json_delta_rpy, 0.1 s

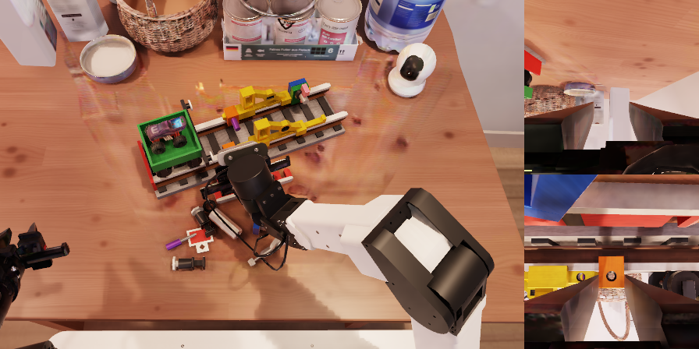R 399 38 56, 80 34 -50, -40 92 0, 24. L 205 350 151, 79 20 -58, -25 97 0, 35. Camera 3 -4 784, 45 -2 -90, 2 -100 3

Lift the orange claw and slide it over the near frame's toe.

{"right": {"position": {"x": 2.0, "y": -4.2, "z": 0.8}, "rotation": {"roll": 0.3, "pitch": 0.0, "yaw": 0.1}, "grip": 0.23}, "left": {"grip": 0.39}}
